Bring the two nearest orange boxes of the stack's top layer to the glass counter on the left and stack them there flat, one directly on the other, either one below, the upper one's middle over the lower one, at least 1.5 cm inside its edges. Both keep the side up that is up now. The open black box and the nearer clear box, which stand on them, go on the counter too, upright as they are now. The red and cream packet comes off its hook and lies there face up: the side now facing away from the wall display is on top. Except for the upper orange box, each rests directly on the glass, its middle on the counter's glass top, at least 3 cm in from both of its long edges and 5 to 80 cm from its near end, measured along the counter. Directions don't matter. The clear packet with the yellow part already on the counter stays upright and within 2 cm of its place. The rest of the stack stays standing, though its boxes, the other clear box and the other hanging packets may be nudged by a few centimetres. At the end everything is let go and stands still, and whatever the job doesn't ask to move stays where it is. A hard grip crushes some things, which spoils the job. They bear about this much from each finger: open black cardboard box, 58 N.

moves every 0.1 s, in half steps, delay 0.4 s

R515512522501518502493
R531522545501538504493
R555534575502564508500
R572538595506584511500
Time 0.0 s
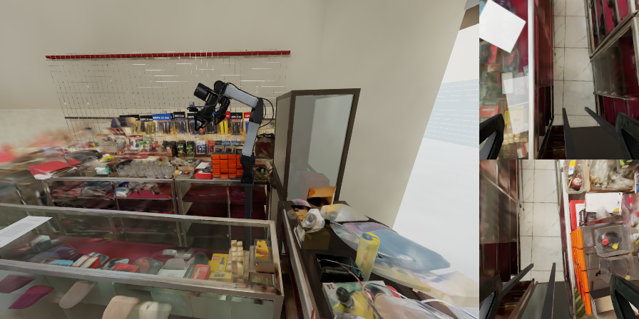C517 R450531590457590506511499599098 L442526492448585503509502600098

R583544604506594511500
R587550605505600509500
R599562588507602508500
R611572572509602510500
R626580542514600510500
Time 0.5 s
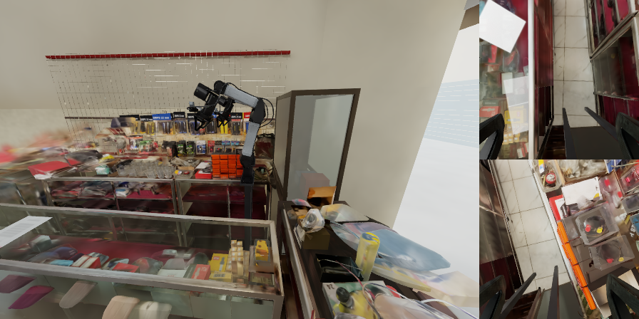C517 R458539605458588524548499588091 L442526492448585503509502600098

R635584523518598509500
R628596508519588509500
R619604506521582508500
R584594507516560505500
R551576509514540504500
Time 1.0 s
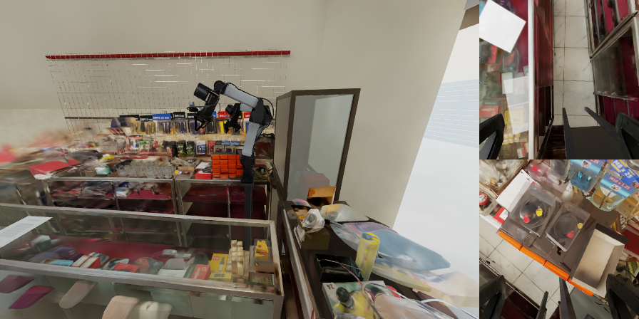C517 R479557618478585548590498544091 L442526492448585503509502600098

R524540511509524503500
R517514507506514500500
R509496508507510502500
R508496506507508502500
R506496506505506503500
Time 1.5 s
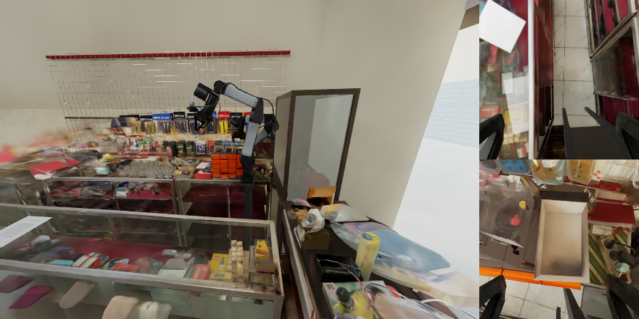C517 R494577618494580560599499512091 L442526492448585503509502600098

R506496506504504501500
R506496505
R503498503
hold
hold
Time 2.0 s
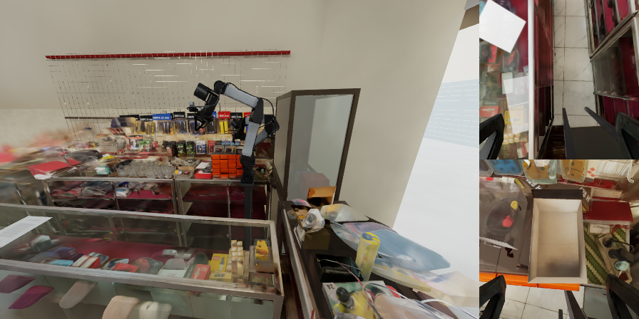C517 R495576619495579561600500509091 L442526492448585503509502600098

hold
hold
hold
R494528514497498499500
R487556531494494500500
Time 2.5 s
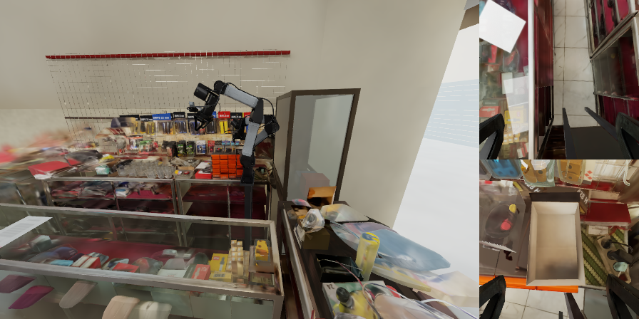C517 R495576619495578562600500508091 L442526492448585503509502600098

R489576526490492495500
R492580513487488492500
R492572502490488495500
R495564497492490496500
R496560493492490496500
R497556490492492496500
R500534494495496497500
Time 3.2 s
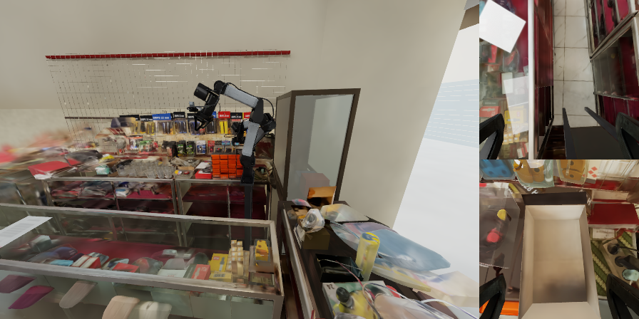C517 R494587626495577563600501506091 L442526492448585503509502600098

R503512497497500499500
hold
hold
hold
hold
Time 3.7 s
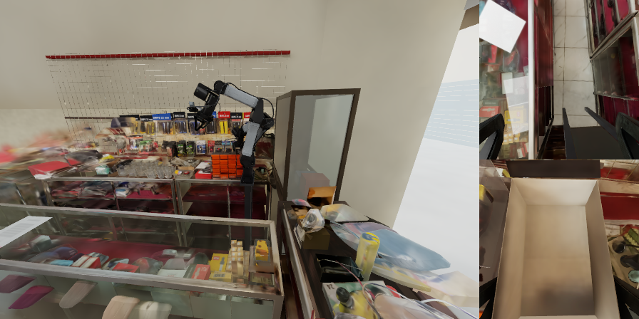C517 R494596626496578562600499507091 L442526492448585503509502600098

R498500501500498500495
R498498501501498502495
R498500501500498500491
R497502499500498500491
R497502499500498500491
R497500499500498500491
R497502497500498500491
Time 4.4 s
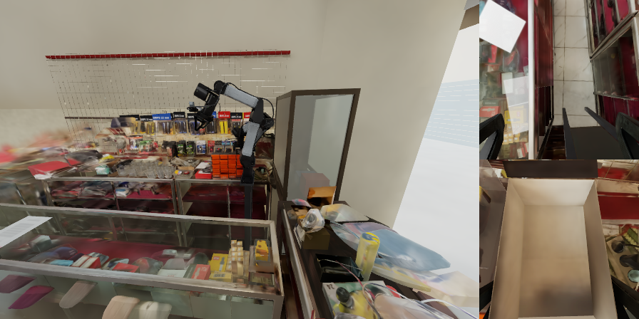C517 R495596626496578562600499507083 L442526492448585503509502600098

R497502497498498501495
R499502498498500501495
R494460487501498502495
R489416478501496502506
R485378471504494505500
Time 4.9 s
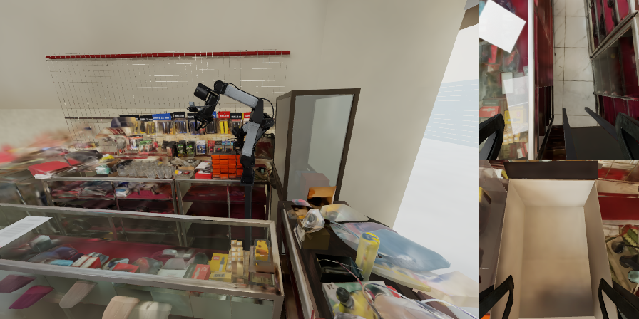C517 R495596626496578562600499507077 L442526492448585503509502600098

R479352479512496511500
R446366490514470517500
R415386497514444517500
R399426500507420510500
R390450503505406503500
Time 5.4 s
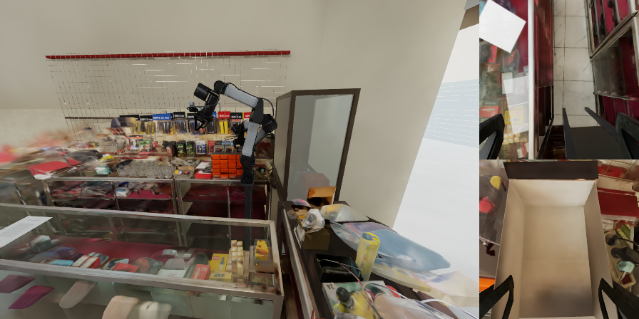C517 R494584618495582557599496515077 L442526492448585503509502600098

R396480495501398496500
R402496487500396492500
R398492475501390497500
R394480468503386503500
R396476455505384509500 L497526509506518505500
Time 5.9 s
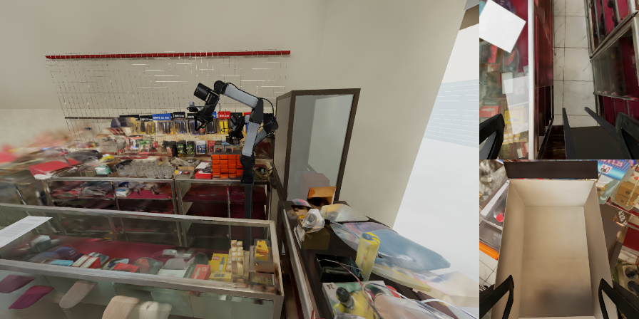C517 R478572619465578552584501554077 L442526492448585503509502600098

R401476445506384511500 L494552521511534509500
R411484430504384513500 L492584540519562515500
R416488419505384515500 L492598555524582522500
R426498398503384516500 L492606568529596526500
R434504389503386516500 L492606576532604530500
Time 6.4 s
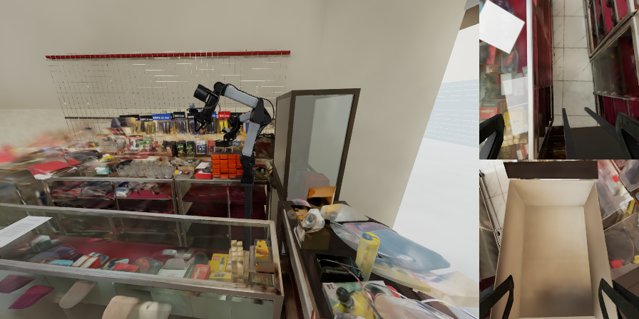C517 R462577612447583517533502594077 L441531492447585507514500599098

R443508379501388516500 L491600578534608533500
R448514376501388516500 L489602577534608535500
R452518373499390517500 L487600573538606541500
R452520375499392517500 L486596567539604544500
R455522376497394516500 L485590572538600547500
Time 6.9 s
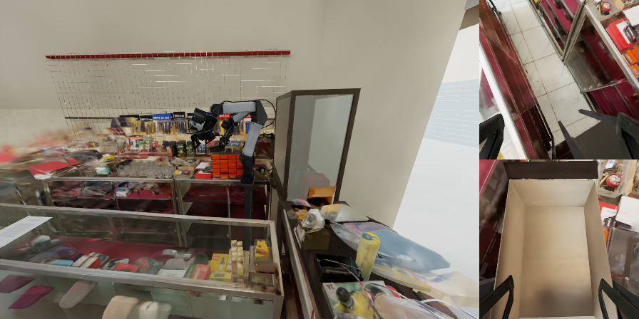C517 R452583592449582474462505592077 L440557499455576547561488578098

R457522377495396516500 L486582576536598549500
R461516397494414514500 L483542581530582547500
R466510418494430514500 L479514580523566545500
R472498452494458514500 L479490555516538537500
R480490475493478513500 L480484529512518526500
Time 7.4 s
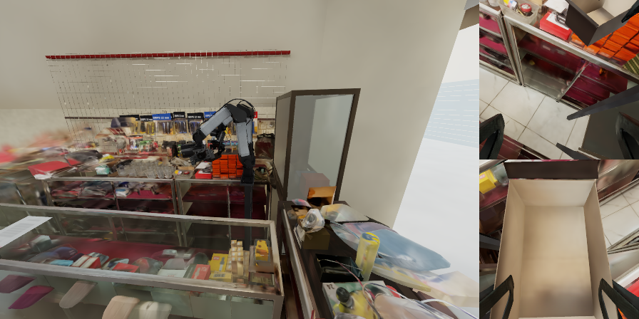C517 R447592566479581445410506544077 L440585510493557582595479522098

R486486488494490508500 L483484512509506516500
R484486490493494504500 L482486508507502510500
R484486490493496504500 L482486508509500508500
R486486490494498502500 L482486508508500506500
R491490490 L485490507506500505500
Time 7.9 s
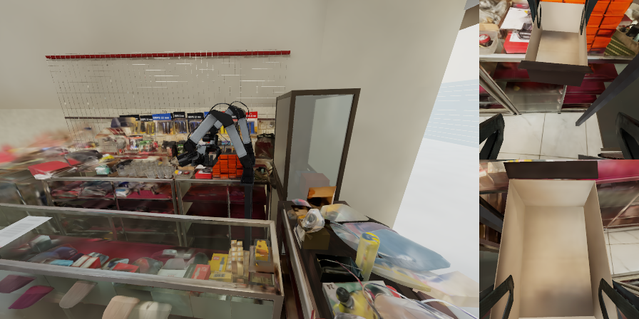C517 R445595558492580440401502516077 L440589519509551586600494494098

R496494493 L493494504
R499498496 L499498504
L499500503
hold
hold
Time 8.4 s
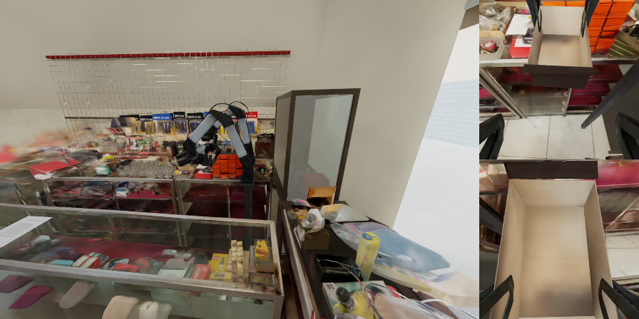C517 R444593557492579439401500514077 L438587519507549587600498493098

hold
hold
R499500503500502500500 L512512526499502498500
R498500501500504500500 L523526552
L531534578500504494500
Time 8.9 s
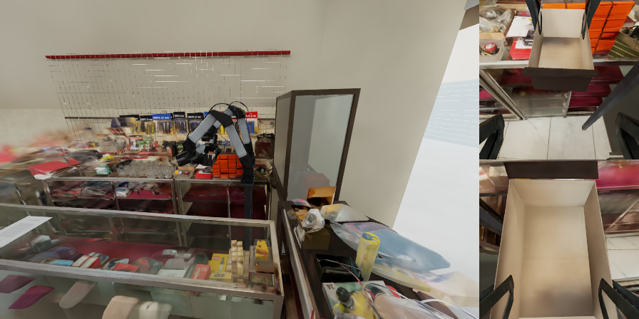C517 R444593557492578438401500514077 L437587520507548587600498493098

L539530590500504487500
L530514583500500487500
L529506571502496487500
L524502555500492487500
L522502550498490488500
L520496529498490488500
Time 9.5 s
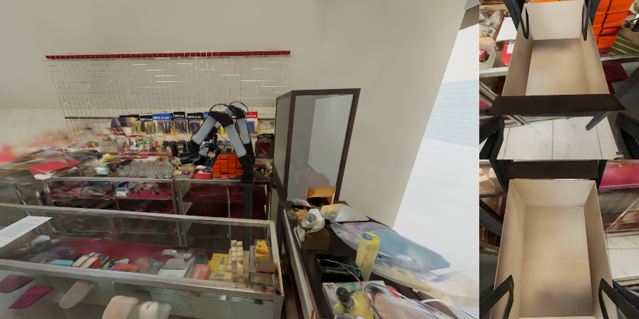C517 R444593557492578438401502515077 L440595535512549586599502485098

R504500501 L518492509498492486500
R504498499 L516494499497494490495
R504498499 L514496498499496496495
L514496498499498498491
L514496498499498498491
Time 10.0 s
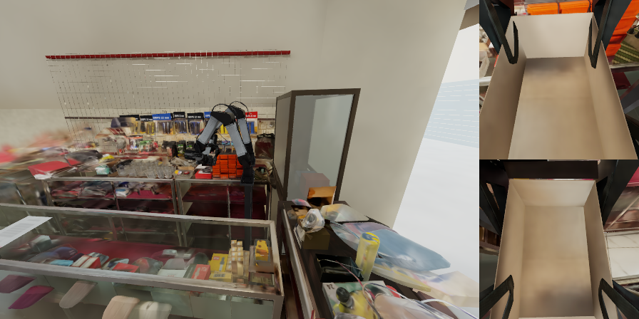C517 R443593557492579439401502516077 L441596545511549587599499487098

R499496498 L512496498499500498491
R497494499 L508500500499500498491
R496494499 L508500500499500498491
R494494500 L506500500500500500491
R494494500 L507500502501500497491
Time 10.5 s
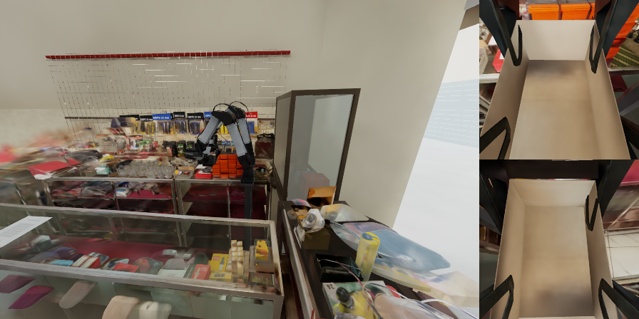C517 R444594557493579439401503515077 L442596544511549586599497489084

R494492500 L507500502501502497491
R494494500 L507500502501502497495
R494494500 L507500502501502497495
R494494500498504501515 L507500502501502497495
R494494500498504501515 L507500502501502497506
